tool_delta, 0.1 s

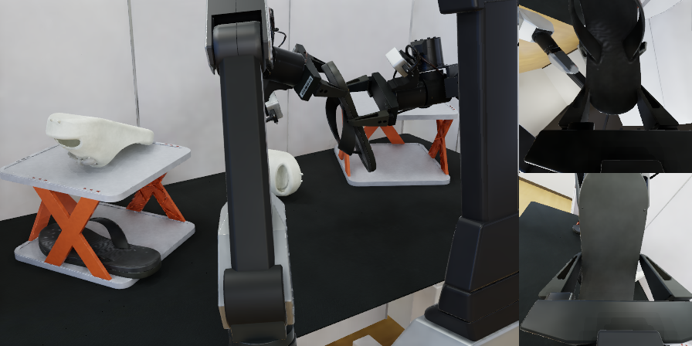R 166 305 1081, -98 12 -18, -22 -41 89, 92. L 136 250 1048, 87 32 38, -25 -37 89, 66. Camera 553, 0 38 93, 100 1 0

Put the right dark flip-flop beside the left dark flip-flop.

R498498500500500501503 L498501499500500501460
